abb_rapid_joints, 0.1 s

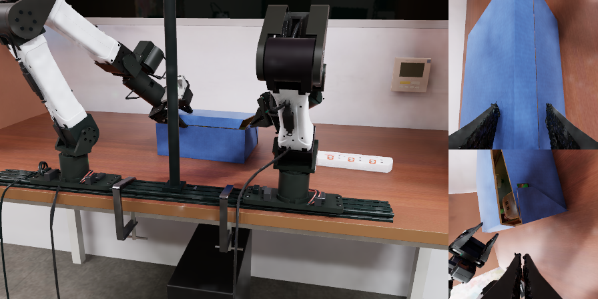R joints -5 45 21 -30 -49 45, 203 -140 126, 46 72 -53, -29 -44 -85, 0. L joints -25 66 31 -10 22 76, 257 61 119, 44 -62 -65, -77 10 -63, 44. Camera -749 -257 367, 93 19 -31, 20 -98 1
T_ROB_R: MoveAbsJ [-4.9,45.2,21.5,-29.8,-48.8,44.9], vmax, fine, tool0;
T_ROB_R: g_MoveTo 0.0;
T_ROB_L: MoveAbsJ [-25.5,65.8,31.0,-9.5,22.2,75.7], vmax, fine, tool0;
T_ROB_L: g_MoveTo 44.1;

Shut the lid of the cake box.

T_ROB_R: MoveAbsJ [-4.6,45.0,22.4,-29.7,-49.9,44.9], vmax, fine, tool0;
T_ROB_L: MoveAbsJ [-24.8,65.9,33.3,-9.2,22.6,76.4], vmax, fine, tool0;
T_ROB_L: g_MoveTo 43.6;
